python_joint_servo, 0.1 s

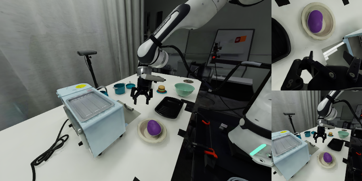R joints -23 17 25 -125 24 132 12, 519 102 113, -14 43 -89, 50 81 31, 88. Camera 294 504 451, 49 -74 -46, -85 -53 -3
arm.servo_j([-0.403, 0.304, 0.445, -2.184, 0.427, 2.303, 0.207])
arm.gripper.move(0.088)

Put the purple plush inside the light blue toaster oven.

arm.servo_j([-0.352, 0.235, 0.430, -2.219, 0.351, 2.209, 0.409])
